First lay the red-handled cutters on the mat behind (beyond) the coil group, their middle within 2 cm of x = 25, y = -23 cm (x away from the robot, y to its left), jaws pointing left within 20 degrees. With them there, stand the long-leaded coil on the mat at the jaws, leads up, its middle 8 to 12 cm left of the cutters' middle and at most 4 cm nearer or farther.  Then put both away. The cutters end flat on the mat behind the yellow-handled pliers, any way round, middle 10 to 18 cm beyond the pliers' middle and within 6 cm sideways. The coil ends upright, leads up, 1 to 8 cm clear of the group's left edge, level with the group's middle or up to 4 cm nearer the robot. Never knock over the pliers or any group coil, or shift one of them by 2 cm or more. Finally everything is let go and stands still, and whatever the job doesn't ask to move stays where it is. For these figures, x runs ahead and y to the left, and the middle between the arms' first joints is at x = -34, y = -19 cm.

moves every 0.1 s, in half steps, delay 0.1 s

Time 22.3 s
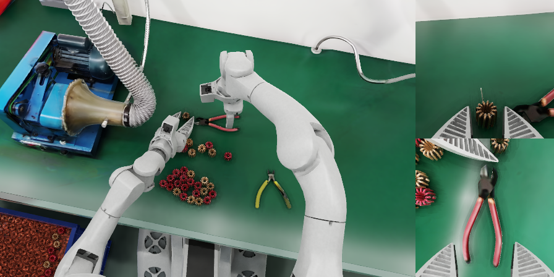C569 R514807382500600499498501600070e553697312 L478817388532557575592500461040e397773260

L503496505500500500495
L501498504502500501490
L499498504502500501490
L499498504500500500490
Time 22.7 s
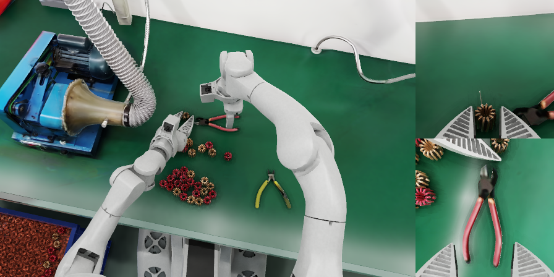C569 R514807382500600499498501600070e553697312 L478817388532557576592500460026e398773261

L499500502500500500490
L500500500500500500495
L500500500500500500495
L500478500500500500495
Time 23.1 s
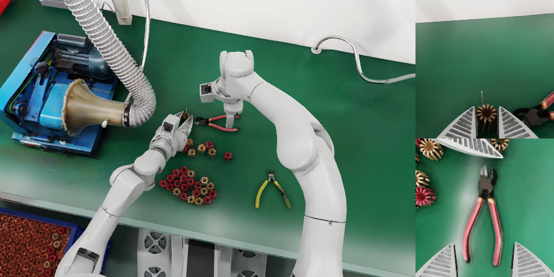C569 R514807382500600499498501600070e553697312 L478817388532557575592501460026e398773261

L500456500500500500505
L502434501
L504426501
L506452502e498492518
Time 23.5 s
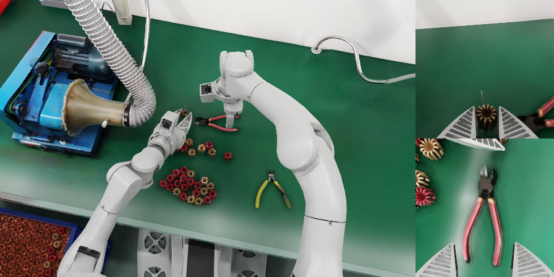C569 R514807382500600499498501600070e553697312 L478807388532558575592501461026e399773263

L506480502e492492510
L499494504
L499496502
L499496502
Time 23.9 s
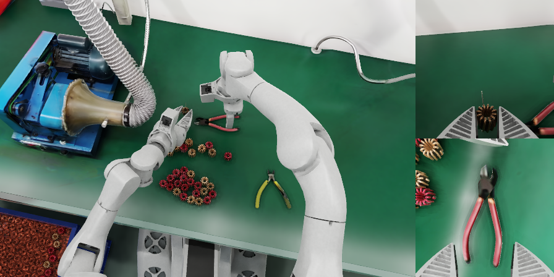C569 R514807382500600499498501600070e553697312 L478805388532557575592501460026e398772263

L499496502
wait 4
L491498482
L478498465
L466508444
L461514432
L468514437e451482446
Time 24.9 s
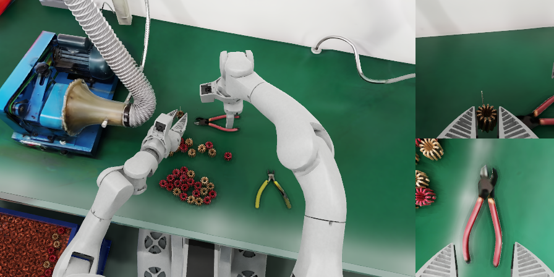C569 R514807382500600499498501600070e553697312 L472803381532556576592501461026e393771256

L470514437e449476445
L457508439
L460512430
L483514450
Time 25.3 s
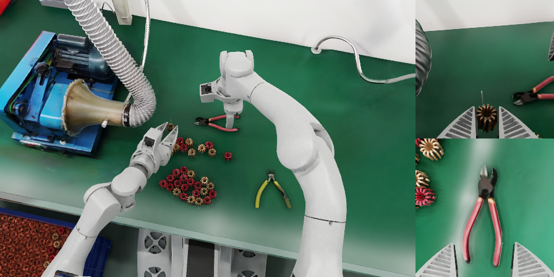C569 R514807382500600499498501600070e553698312 L464803369531556577592501461026e385767244

R489504501 L483514450
R481508500 L471504442e459462438
R476512496 L466510430e456452422
R483510494 L480514451
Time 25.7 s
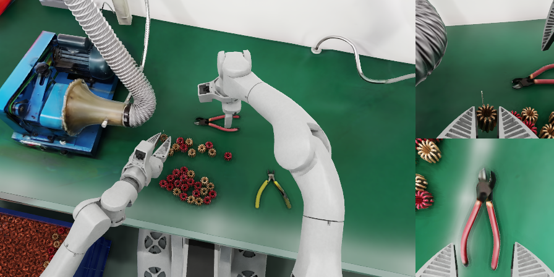C569 R512808383501600499497501600070e551698312 L458802360532556577592501461026e379762233

R477512494 L481516449
R468516496 L466506442
R461520496 L463512429
R475516494 L479514449
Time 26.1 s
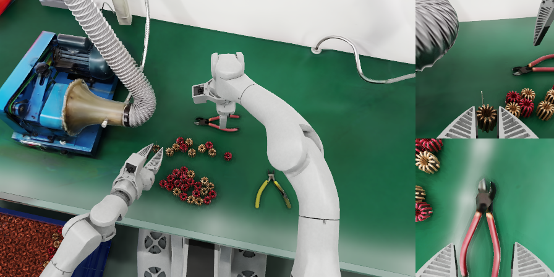C569 R507810383501600500498501600070e548701313 L452803350532556577592501461026e374754220

R484520492 L479520449
R485528495 L468516445
R482532496 L465524429
R489530496 L472546438
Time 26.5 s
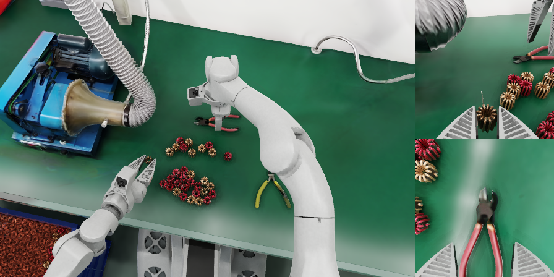C569 R505814382500600499498501600070e545705313 L446804341532556576592501461026e372746208

R495526496 L479568449
R496518499 L487552468
R498512499 L493536483
R498510499e498498499 L498532493
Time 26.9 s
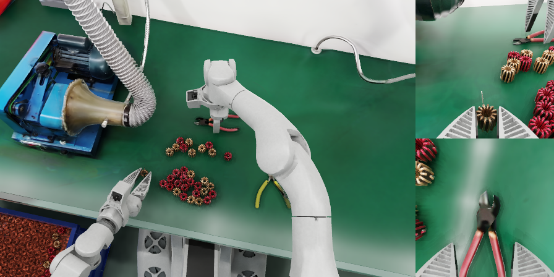C569 R504818382500600499498501600070e543707313 L444813335532557576592500461026e372740201

R501508498 L497526495
R497502503 L499514497
R497500501500500500495 L501506498500502500525
R498500499500500500495 L501504498500502500525
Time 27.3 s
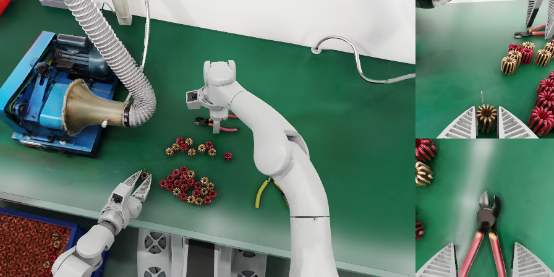C569 R504818382500600499498501600068e543707312 L444816335533557576592500461034e372741201

R499504496500500500490 L498504499499500502516
R501504498500500500490 L496504499
R502498501500502500490 L498504499
R502498501500502500490
